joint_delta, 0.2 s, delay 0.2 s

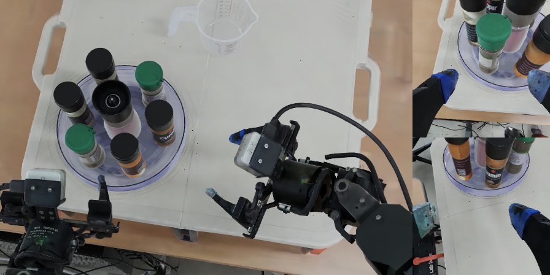R joints 31 46 -69 81 30 32 7, 261 -33 132, 22 84 -50, 97 -26 -1, 75. L joints 38 -18 10 106 -18 18 3, 215 173 115, 85 5 -53, 5 -100 0, 75. Camera 58 -42 911, 29 5 -96, 16 -99 0

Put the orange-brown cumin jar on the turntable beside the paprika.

done
